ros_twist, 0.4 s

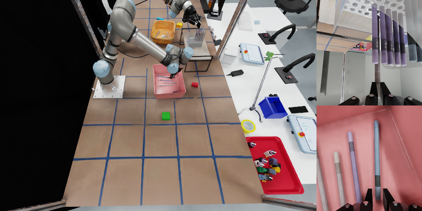R 537 -278 27, -33 9 -94, 25 97 0, 17. L 760 -6 326, 46 -82 -35, 87 49 0, 7. Camera 420 -1111 979, 0 49 -87, 100 -1 -1

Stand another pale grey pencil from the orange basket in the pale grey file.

right_twist: {linear: {x: 0.000, y: -0.002, z: 0.000}, angular: {x: 0.00, y: 0.00, z: 0.00}}
right_gripper: {position: 0.017}
left_twist: {linear: {x: 0.000, y: -0.001, z: -0.002}, angular: {x: 0.00, y: 0.00, z: 0.00}}
left_gripper: {position: 0.000}
